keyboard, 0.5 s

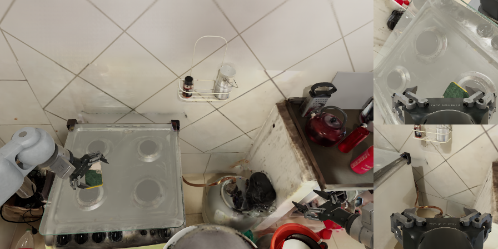R 501 794 339, -36 60 71, 89 0 45, 102. L -234 839 404, 40 89 20, -56 41 -72, 102. Camera 957, 8 78 62, 99 -10 0

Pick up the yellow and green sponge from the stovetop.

L> a32 f3 w18 e26 j25
